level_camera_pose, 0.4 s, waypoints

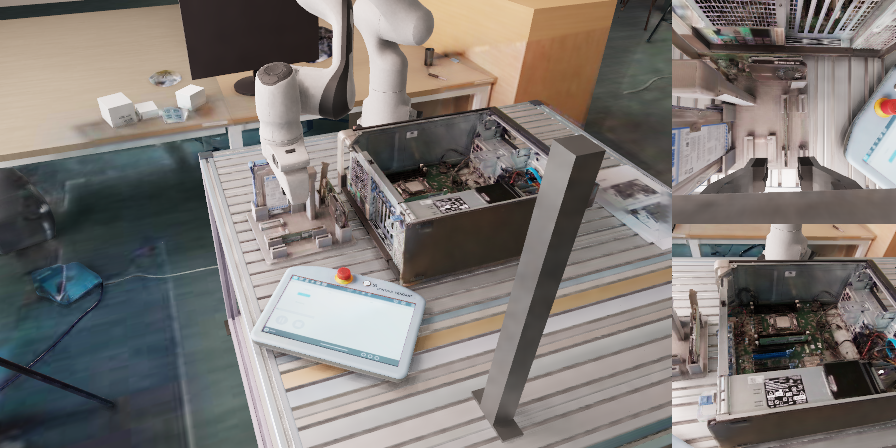R -107 669 992, 3 100 2, 36 1 -93, 26. Camera 812, 0 60 80, 100 0 0
R473667498503600502536501407026

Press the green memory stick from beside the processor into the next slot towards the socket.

R471674496500600500536500407029
